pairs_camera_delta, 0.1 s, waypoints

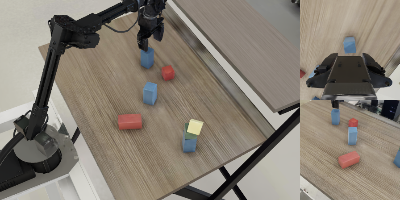R 3 -165 1145, 0 65 76, 65 -57 50, 50. Camera 870, 1 -64 -76

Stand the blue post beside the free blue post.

position x=-8 y=+0 z=+10 rotation rx=+0.0 ry=-2.6 rz=-2.4 grip=+1
